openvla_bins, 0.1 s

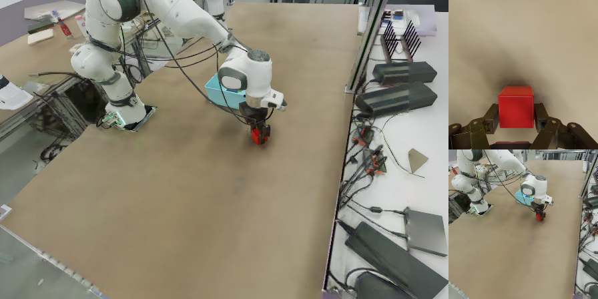R 142 -55 975, 10 65 75, 43 65 -62, 51. Camera 734, -11 -65 -75

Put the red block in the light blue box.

127 127 126 128 128 128 42
